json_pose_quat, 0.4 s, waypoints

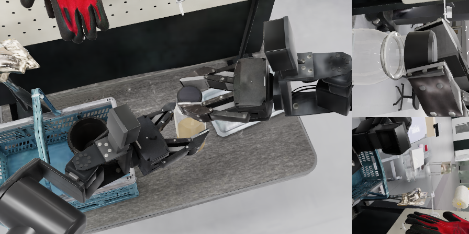R 423 -39 393, 34 88 -33, 93 -36 -1, 39. L 425 -50 286, 27 -94 -19, -96 -28 0, 54. Camera 149 59 921, 42 -12 -90, -27 -96 0
{"right": {"position": [0.423, -0.039, 0.393], "rotation": [0.328, -0.676, -0.459, -0.475], "gripper": 0.039}, "left": {"position": [0.425, -0.050, 0.286], "rotation": [0.384, 0.616, -0.464, 0.509], "gripper": 0.054}}

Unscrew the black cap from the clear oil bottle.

{"right": {"position": [0.428, -0.041, 0.395], "rotation": [0.391, -0.599, -0.558, -0.421], "gripper": 0.000}, "left": {"position": [0.423, -0.053, 0.290], "rotation": [0.439, 0.557, -0.527, 0.468], "gripper": 0.012}}
